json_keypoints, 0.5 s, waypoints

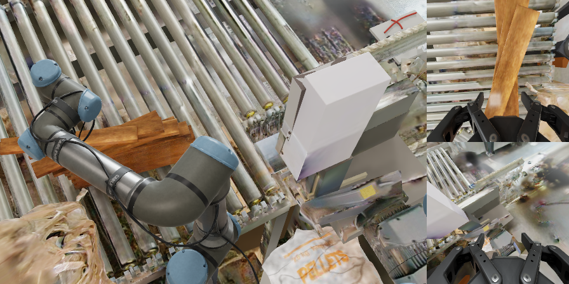R 370 -374 415, 49 -1 -87, -1 -100 1, 87. L 339 716 280, -2 -1 -100, -84 -54 2, 88. Camera -383 172 1640, 49 7 -87, 15 -99 0
{"right": {"points": [311.6, -371.8, 519.6, 370.6, -319.9, 414.3, 369.3, -427.2, 415.3]}, "left": {"points": [341.8, 716.8, 399.5, 293.8, 686.5, 280.9, 384.2, 744.6, 278.2]}}

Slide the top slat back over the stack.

{"left": {"points": [341.4, 717.6, 384.8, 296.4, 683.6, 266.1, 381.3, 749.1, 263.6]}}
